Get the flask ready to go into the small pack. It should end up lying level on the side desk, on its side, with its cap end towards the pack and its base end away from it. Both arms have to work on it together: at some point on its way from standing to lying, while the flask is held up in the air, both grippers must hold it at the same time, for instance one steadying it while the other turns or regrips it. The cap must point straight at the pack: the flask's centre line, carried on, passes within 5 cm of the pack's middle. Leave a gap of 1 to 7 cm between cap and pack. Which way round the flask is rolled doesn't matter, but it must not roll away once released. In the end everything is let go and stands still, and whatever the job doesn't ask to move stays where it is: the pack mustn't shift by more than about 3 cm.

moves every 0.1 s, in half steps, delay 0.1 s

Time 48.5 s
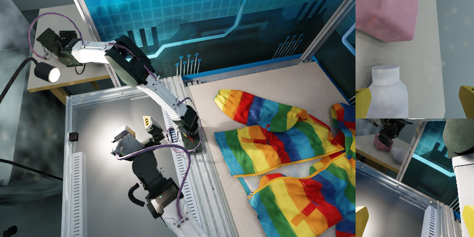C562 R468638315459508591581458541092 L386655421469548582502414551089

L501510496
L500508498
L500506498
L502504500
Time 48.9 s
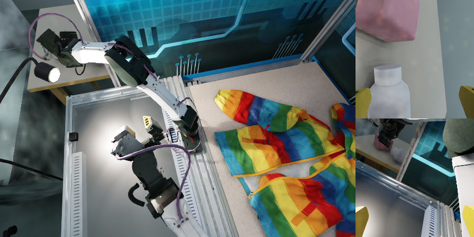C562 R468638315459508591581458541092 L386656421469549582502414552089

L502504500
L502504500
hold
hold
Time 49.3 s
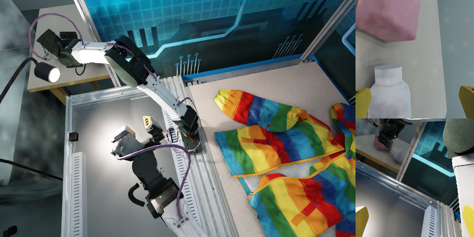C562 R468638315459508591581458541092 L386656421470549582502414552089

hold
hold
hold
hold
